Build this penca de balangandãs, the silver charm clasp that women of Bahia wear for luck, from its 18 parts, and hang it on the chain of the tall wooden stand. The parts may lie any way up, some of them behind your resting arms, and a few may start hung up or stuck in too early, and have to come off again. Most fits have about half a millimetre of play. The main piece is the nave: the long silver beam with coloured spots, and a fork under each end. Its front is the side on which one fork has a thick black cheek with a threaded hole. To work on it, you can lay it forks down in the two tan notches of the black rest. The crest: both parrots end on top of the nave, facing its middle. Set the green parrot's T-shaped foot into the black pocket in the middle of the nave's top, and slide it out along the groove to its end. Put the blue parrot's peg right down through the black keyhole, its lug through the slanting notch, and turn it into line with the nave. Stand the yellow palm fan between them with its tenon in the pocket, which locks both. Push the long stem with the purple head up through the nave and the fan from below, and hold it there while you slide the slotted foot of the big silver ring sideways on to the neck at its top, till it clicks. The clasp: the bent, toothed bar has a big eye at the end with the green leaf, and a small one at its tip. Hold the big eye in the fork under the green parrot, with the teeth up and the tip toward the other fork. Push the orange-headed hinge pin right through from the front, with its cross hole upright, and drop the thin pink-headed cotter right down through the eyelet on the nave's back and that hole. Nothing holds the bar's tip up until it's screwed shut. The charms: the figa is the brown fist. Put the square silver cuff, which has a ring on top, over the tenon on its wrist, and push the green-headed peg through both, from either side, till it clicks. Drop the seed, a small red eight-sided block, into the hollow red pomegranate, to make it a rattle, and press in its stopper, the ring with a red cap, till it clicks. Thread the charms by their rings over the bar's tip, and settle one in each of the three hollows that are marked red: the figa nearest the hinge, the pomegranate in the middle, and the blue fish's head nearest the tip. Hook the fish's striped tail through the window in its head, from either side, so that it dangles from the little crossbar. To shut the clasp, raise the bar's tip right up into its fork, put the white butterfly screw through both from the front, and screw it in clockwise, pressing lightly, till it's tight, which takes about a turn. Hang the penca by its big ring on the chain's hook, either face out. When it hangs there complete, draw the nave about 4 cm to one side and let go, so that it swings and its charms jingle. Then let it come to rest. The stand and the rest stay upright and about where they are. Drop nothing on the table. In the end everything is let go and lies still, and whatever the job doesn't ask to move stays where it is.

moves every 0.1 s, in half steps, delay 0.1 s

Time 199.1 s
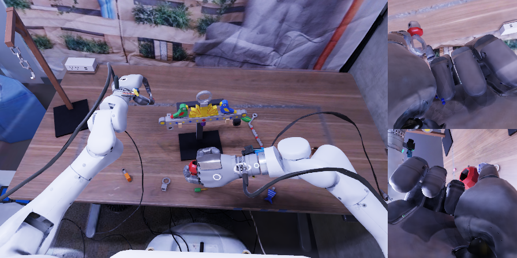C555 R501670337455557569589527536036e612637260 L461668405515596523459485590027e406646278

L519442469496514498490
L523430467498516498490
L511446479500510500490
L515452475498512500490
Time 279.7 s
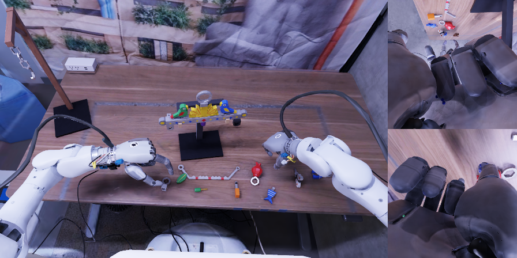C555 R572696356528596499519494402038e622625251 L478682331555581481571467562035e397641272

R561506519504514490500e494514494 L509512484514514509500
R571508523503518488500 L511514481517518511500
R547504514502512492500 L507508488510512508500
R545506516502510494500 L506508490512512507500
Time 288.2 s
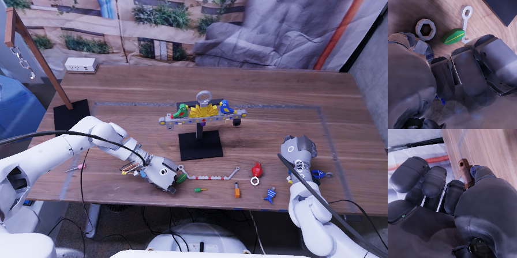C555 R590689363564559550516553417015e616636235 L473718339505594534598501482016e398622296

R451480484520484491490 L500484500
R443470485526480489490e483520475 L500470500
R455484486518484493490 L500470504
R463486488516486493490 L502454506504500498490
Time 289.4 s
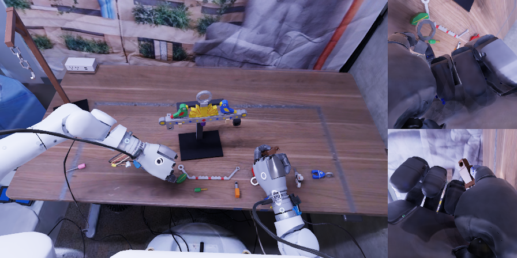C555 R563680354547526584551570450015e610642228 L477692340516587546598493480016e387610289

R454478490518480491490 L516428505521504483490
R452476490520478489490 L514434503523504483490
R445474488521476487490 L518432503525504481490
R458480492518480491490 L512448501521504487490
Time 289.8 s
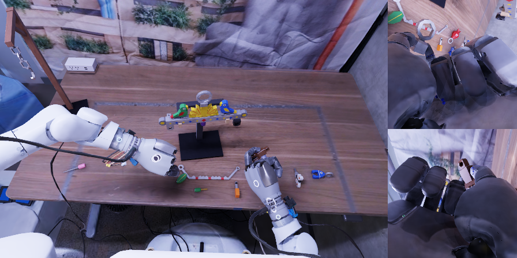C555 R553678351536513592562570466015e609644229 L481678341528577558596484475016e382604282

R454478490520478489490 L514450501523504485490
R441474487523472487490 L520442505527504479490
R433474483525468485490 L522442503531504477490
R433476485523468485490 L522448501531506477490
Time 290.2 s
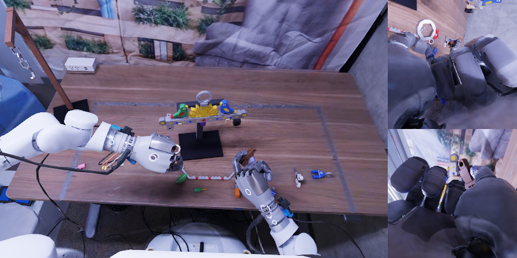C555 R542675348519499598572568487015e608645231 L486666343539560570592476469016e379600275

R433478485523468485490 L524456499531506477490e492504466
R433478485523468485490e491512528 L524462501531506477490e497518470
R435480485523468483490 L526474497529506477490
R437480487523468483490 L526482499527504477490
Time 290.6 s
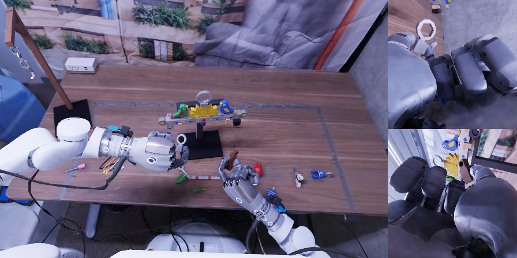C555 R528673344495485599579560513015e607647237 L491656344551534579586470458016e377600269

R437480489523468485490 L528490501529504475490
R435482487523466485490 L528498501529506475490
R462484494516480491490 L516506497513504485490
R468486495514482491490 L516508501511502487490
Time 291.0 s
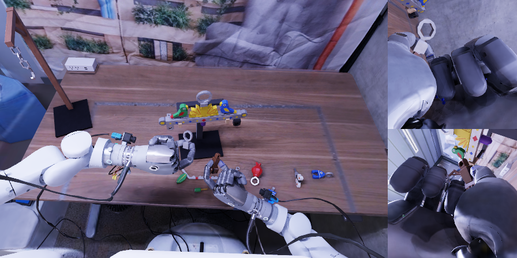C555 R516671341473474593579549537015e605648244 L496653345557510582579466449016e379608268

R459488490514478489490 L518506503519502485490
R460488492514478489490 L518512501517504483490e522570495
R478488497510488494490 L512510499508502490490e516548493
R482490497510490496490 L508510502506500492490
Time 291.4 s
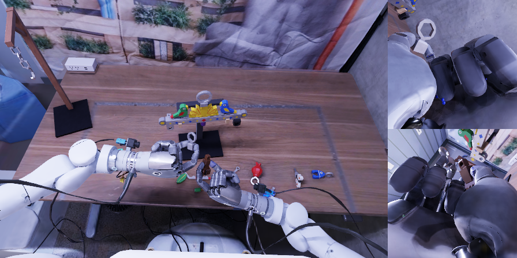C555 R509670339460470587576542549015e604649249 L499654345559495580575465443016e381617268

R480492495510488494490 L506512498508500494490
R480490497510488494490 L506516496506500494490
R484490499508492496490 L506514494504500496490
R484492497508492496490 L506512496504500496490
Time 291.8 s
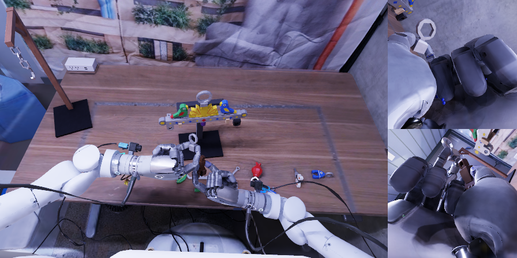C555 R505670338453469583574537556015e604649252 L500656345559489580573465441016e383623267

R484492495508490496490 L506512496504502496490
R486492497508492496490 L506514496504502496490
R488492499506494498490 L506512498504500498490
R494492498504496498490 L504508498
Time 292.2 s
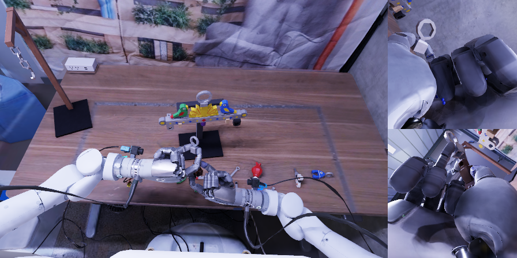C555 R503670337449468580572534560015e603649254 L501658344559485579572465440016e385626267

R498492500
R500492500
R500492500
R500492500
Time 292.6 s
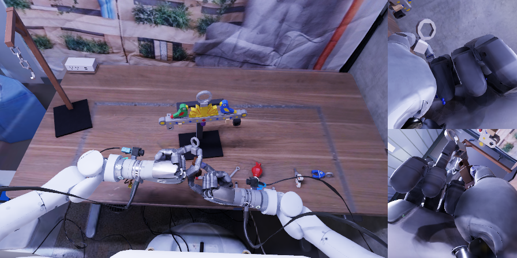C555 R502670337448468579572533561015e603649254 L501659344559484579572465440016e385627267

R500494500
R500494500
R500496500
hold
